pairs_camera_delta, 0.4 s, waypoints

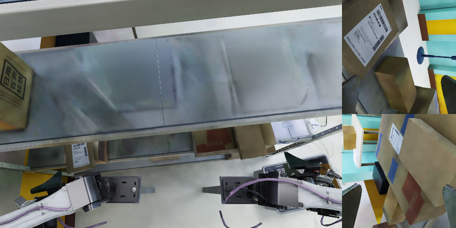R 485 193 870, 8 -74 67, 31 65 69, 87. L -467 278 882, -34 -66 67, 17 -75 -65, 87. Camera 696, -3 -34 -94

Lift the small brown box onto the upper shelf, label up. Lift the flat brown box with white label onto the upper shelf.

R: position x=+0 y=+74 z=+135 rotation rx=+9.5 ry=-9.5 rz=+23.3 | L: position x=-7 y=+67 z=+140 rotation rx=+14.8 ry=+8.4 rz=-21.8
